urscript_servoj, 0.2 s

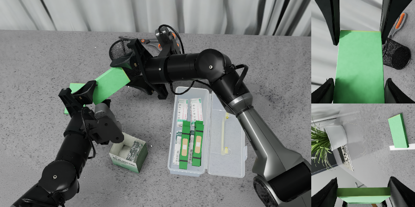R joints 27 120 -122 54 57 35, 407 111 210, 20 87 -45, -27 -39 -88, 56. L joints -37 66 -46 87 25 -33, 351 165 204, 95 -20 -22, -28 -40 -87, 55. Camera 3 5 859, 45 4 -89, 4 -100 -2
servoj([0.4658, 2.0873, -2.1249, 0.9475, 0.9875, 0.6093]) # right
rq_move(113) # right
servoj([-0.6460, 1.1450, -0.8027, 1.5269, 0.4434, -0.5771]) # left
rq_move(114) # left

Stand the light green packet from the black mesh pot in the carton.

rq_move(127) # right
rq_move(129) # left
